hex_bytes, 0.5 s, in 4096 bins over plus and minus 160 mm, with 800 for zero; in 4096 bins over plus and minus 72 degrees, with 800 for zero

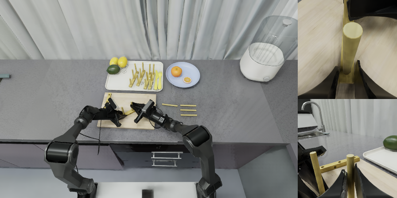R -109 855 532, -85 -1 52, 52 7 85, 8. L -170 909 500, 60 71 37, 52 1 -85, 18. Camera 942, -2 83 56, 100 3 0

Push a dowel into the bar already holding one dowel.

7FF7DE7FD8028047B6FFF800800800800800800FFF
